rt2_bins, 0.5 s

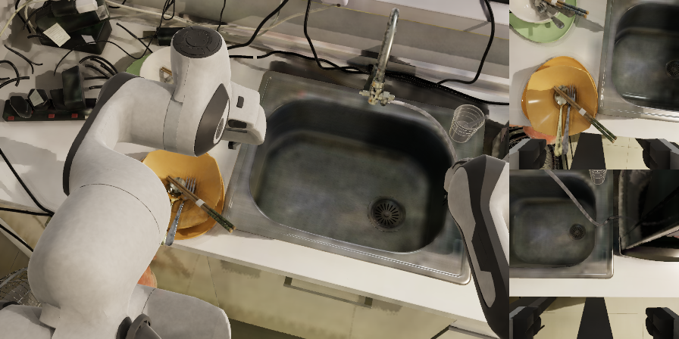R 330 -249 539, 7 2 -100, -1 -100 -2, 78. L 349 256 502, 1 1 -100, 10 -99 -1, 70. Camera -144 44 1415, 44 11 -89, 25 -97 0

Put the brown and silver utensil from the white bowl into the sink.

0 128 128 128 128 128 128 0 165 137 106 123 135 172 44
